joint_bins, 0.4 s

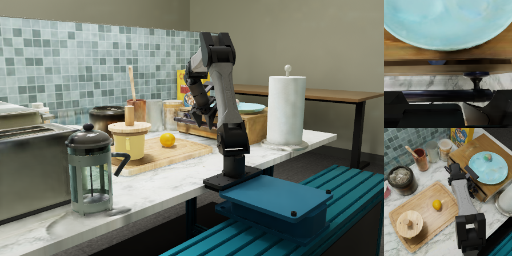R joints -31 120 97 -48 27 55, 365 -276 78, 1 -55 -84, -100 2 -2, 59. Camera -583 774 347, 68 -70 -19, -72 -70 0

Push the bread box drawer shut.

124 132 133 129 127 124 201
